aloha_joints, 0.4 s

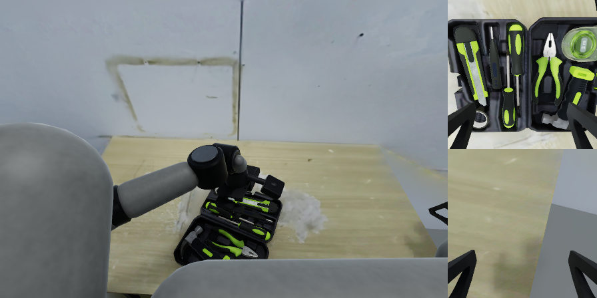R joints 39 50 53 -113 19 45 -53, 360 -536 147, 57 9 -82, 17 -99 1, 89. L joints -22 43 -57 -132 -46 40 -86, 372 19 179, -10 -18 -98, -90 43 1, 88. Torso joints 720. Base. Camera 65 59 699, 69 1 -72, 0 -100 -2
[-0.386, 0.752, -0.986, -2.304, -0.796, 0.691, -1.506, 0.98, 0.681, 0.875, 0.932, -1.979, 0.339, 0.789, -0.925, 0.99, 0.720, 0.000, 0.000, 0.000]

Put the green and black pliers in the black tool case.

[-0.474, 0.728, -1.036, -2.272, -0.767, 0.730, -1.491, 0.99, 0.681, 0.875, 0.932, -1.979, 0.339, 0.789, -0.925, 0.99, 0.720, 0.000, 0.000, 0.000]
